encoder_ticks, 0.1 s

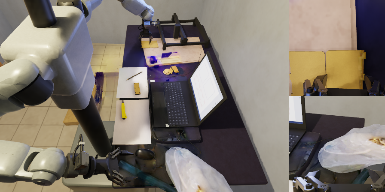R joints 44 -62 -106 138 41 -19 -17, 301 -331 202, 80 22 -56, 27 -96 1, 89. L joints 150 17 -65 -49 -15 -21 44, 312 748 23, -2 7 -100, -99 -11 1, 72. Camera 345 -538 901, -2 62 -78, 100 3 0
2544,1345,844,3623,2517,1832,1851,89,3755,2245,1306,1488,1882,1806,2553,72

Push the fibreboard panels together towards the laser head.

2544,1345,844,3623,2517,1832,1851,89,3762,2255,1303,1501,1873,1801,2556,60
